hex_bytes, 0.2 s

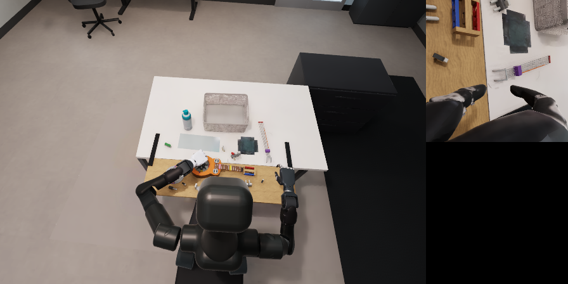R 392 1111 483, -28 72 64, 12 -63 76, 27, tips -16 94 167, -16 145 178, -33 104 137, -39 104 115, -53 104 115. L -54 1196 565, 1 100 0, 85 -1 53, 18, tips 42 111 147, 41 158 145, 50 116 106, 63 116 91, 86 113 82. Camera 1286, 2 86 52, 100 -2 0

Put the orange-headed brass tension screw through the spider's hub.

80080080080080080081D8008008008008008008008008008008008008008008007F08187FB800800800FFF800800800800800800800800800800800800800800800
